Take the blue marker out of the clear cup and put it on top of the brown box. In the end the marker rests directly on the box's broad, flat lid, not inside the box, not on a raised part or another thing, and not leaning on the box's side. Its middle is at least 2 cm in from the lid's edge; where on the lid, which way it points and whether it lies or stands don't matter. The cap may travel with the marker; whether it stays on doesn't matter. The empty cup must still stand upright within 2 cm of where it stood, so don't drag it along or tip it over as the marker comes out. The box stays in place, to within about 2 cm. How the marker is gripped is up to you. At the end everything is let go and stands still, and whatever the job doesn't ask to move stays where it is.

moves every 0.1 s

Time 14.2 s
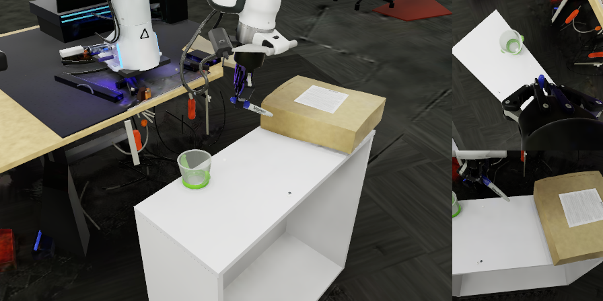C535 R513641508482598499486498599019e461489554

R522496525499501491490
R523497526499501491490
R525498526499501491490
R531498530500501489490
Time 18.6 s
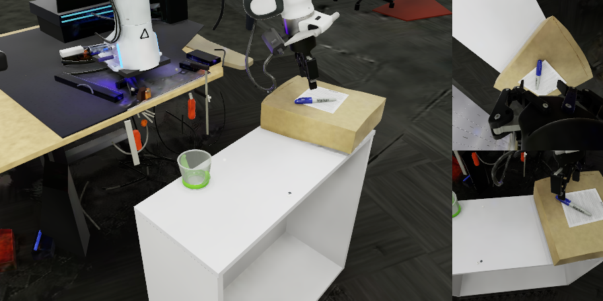C535 R566645547524597502487501599087e480498559

R486477503501500503500
R486488504501500503500
R488493504501500503500
R490495504501500503500
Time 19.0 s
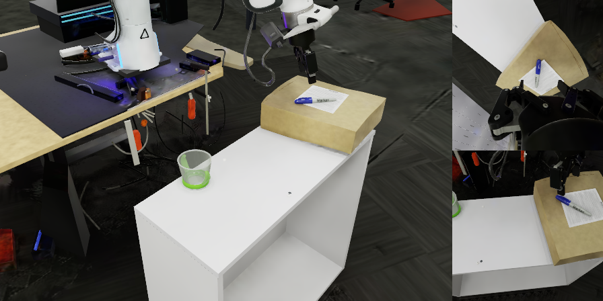C535 R565642547523597502487501599088e476495560

R491494503
R493493503
R495494501
R496496500
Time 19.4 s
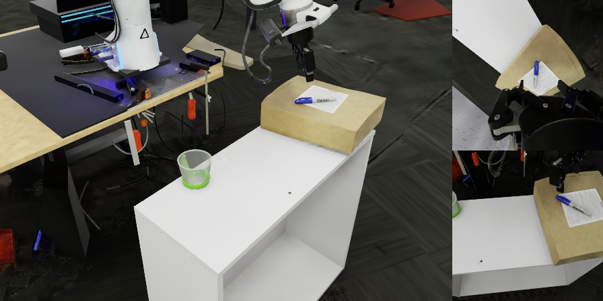C535 R563640548521598502488500599088e475494561

R498499499
hold
hold
R501502500
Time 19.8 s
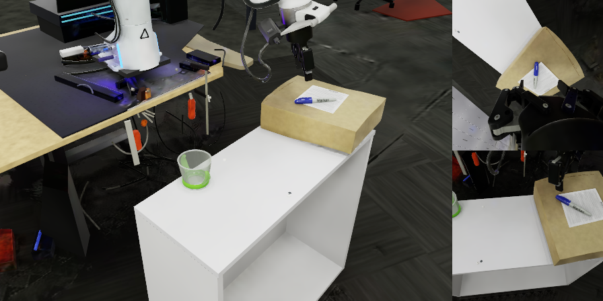C535 R562640548521598502488500599088e474493561

R502501500
R502501500
R502501500
R502501500
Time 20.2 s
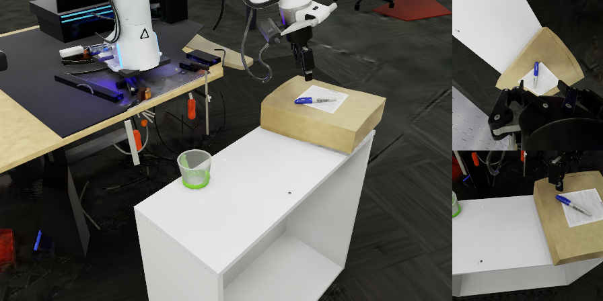C535 R562640548521598502487500599088e474493561

R502501500
R502501500
R502501500
R502501500
R502501500
R502501500
R502501500
R502501500
R502501500
R502501500
R502501500
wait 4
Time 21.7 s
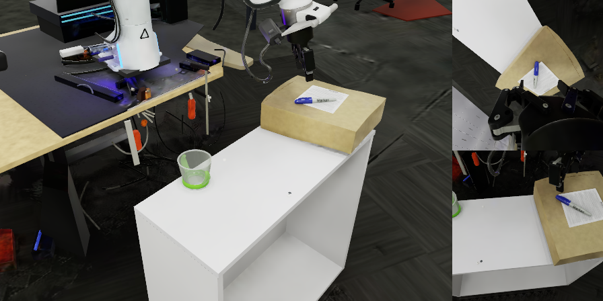C535 R563640548521598503487500599088e475494561

hold
hold
hold
hold
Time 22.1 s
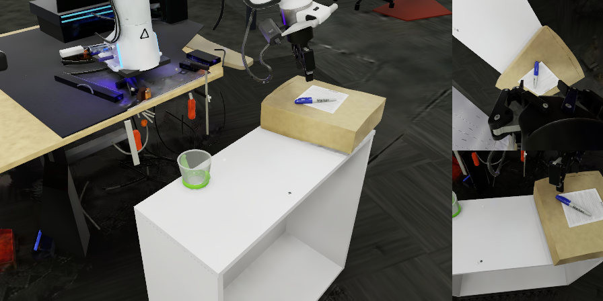C535 R563640548521598503487500599088e475494561

done
